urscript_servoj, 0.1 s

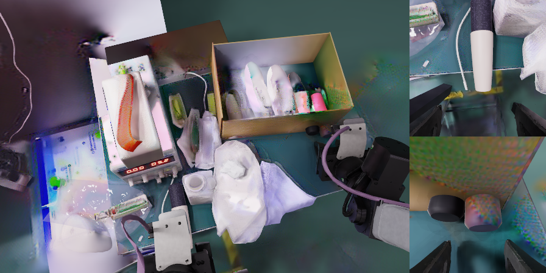R joints -10 105 31 32 -16 -12, 390 -253 20, 75 14 -65, 17 -99 -2, 45. L joints -70 76 48 -61 -25 -86, 136 59 108, 40 12 -91, 27 -96 -1, 62. Camera 149 -4 660, 36 6 -93, 7 -100 -3
servoj([-0.1746, 1.8256, 0.5394, 0.5532, -0.2738, -0.2109]) # right
rq_move(128) # right
servoj([-1.2283, 1.3279, 0.8396, -1.0580, -0.4345, -1.4982]) # left
rq_move(79) # left

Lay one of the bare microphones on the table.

servoj([-0.1672, 1.8841, 0.5833, 0.6172, -0.2691, -0.2050]) # right
rq_move(130) # right
rq_move(77) # left
